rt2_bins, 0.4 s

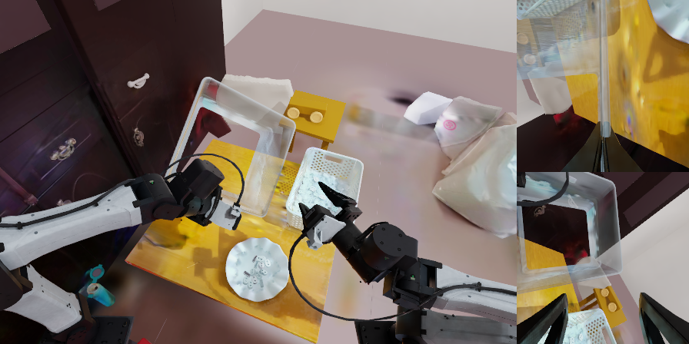R 216 -143 332, 86 51 1, 31 -54 78, 64. L 282 84 214, 57 -30 -77, -68 36 -64, 3. Camera -122 -9 812, 65 -2 -76, 1 -100 3

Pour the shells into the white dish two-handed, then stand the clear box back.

0 128 128 129 128 129 128 87 155 124 132 105 179 128 255
